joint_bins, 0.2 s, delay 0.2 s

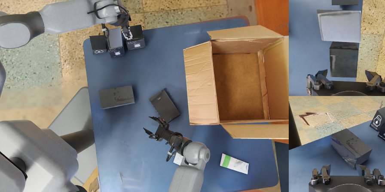R joints 31 11 -86 90 44 20 -71, 368 -252 189, -12 74 -67, 97 23 8, 61. L joints -52 -79 117 -62 63 -42 -21, 670 91 228, 19 -18 -96, 66 75 -1, 89. Camera 386 -208 1438, 6 4 -100, 63 -78 1

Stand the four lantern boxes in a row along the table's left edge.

125 146 128 119 126 129 130 170 122 129 128 126 128 125 125 255
